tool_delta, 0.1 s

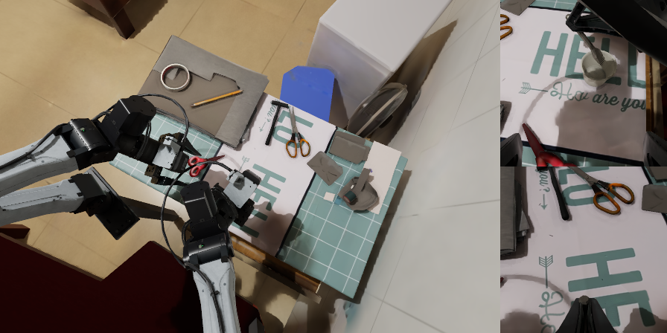R -12 701 110, 42 65 63, 83 1 -56, 6. L -146 675 150, 75 62 -24, -30 -1 -95, 78. Camera 815, 0 97 22, 100 0 0

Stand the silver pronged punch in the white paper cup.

R492493510503500500494 L500500500500500500501
